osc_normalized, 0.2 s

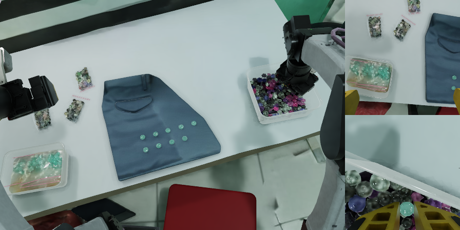R 440 -255 41, 16 -21 -96, -79 -61 1, 13. L 239 372 304, 43 19 -88, 38 -92 -1, 94. Camera 3 -3 725, 45 14 -88, 6 -99 -12

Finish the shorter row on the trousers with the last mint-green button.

[-0.002, 0.000, 0.091, -0.002, 0.013, 0.000, 0.81, 0.000, 0.000, 0.000, 0.000, 0.000, 0.000, -1.00]
